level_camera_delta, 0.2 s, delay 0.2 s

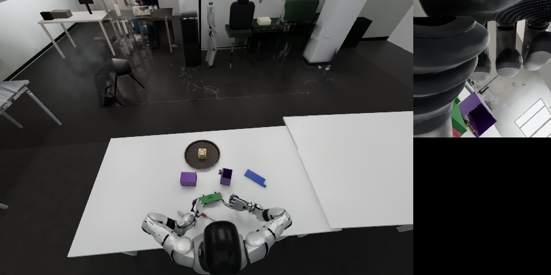R 113 996 351, -46 56 69, 86 47 19, 62, tips -12 -65 134, -12 -142 130, 4 -79 86, 19 -84 84, 33 -87 74. L -82 1002 305, -38 85 36, 73 3 69, 13, tips -10 83 132, -12 109 132, -1 79 85, 14 83 83, 28 83 77. Camera 1062, -1 77 64, 100 2 0

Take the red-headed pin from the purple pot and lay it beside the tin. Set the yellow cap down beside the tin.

R522496513492523512504t500500500i500500500m500500500r500500500 L562495510501525501487t500500500i500500500
